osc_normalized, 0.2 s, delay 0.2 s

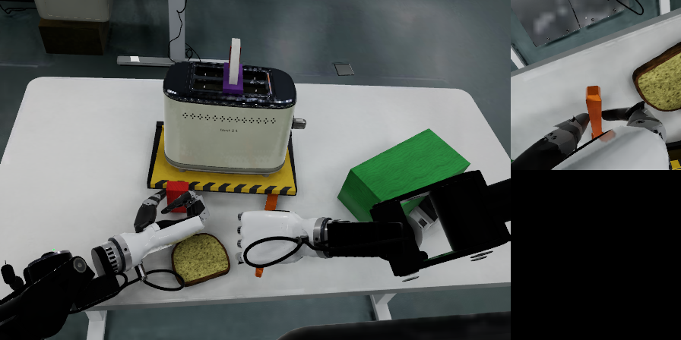R 322 72 46, 23 -4 -97, 34 94 4, 10, tips 17 135 182, 22 167 203, 3 129 154, -17 138 147, -37 148 142. L 450 212 61, 98 -11 -18, -11 -99 2, 37, tips -25 102 198, -29 172 207, -4 124 152, 14 136 145, 32 148 139. Camera -3 196 690, 62 -16 -77, -11 -99 12

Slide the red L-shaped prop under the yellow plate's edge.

[0.029, -0.010, 0.053, 0.043, 0.143, -0.007, 1.00, 0.000, 0.000, 0.000, 0.000, 0.000, 0.000, 0.000, 0.000, 0.000, 0.000, 0.000, 0.000, 0.000, 0.000, 0.000, 0.000, 0.000, 0.000, 0.000, 0.000, 0.000, 0.53, 0.000, 0.000, 0.000, 0.000, 0.000, 0.000, 0.000, 0.000, 0.000, 0.000, 0.000, 0.000, 0.000, 0.000, 0.000]
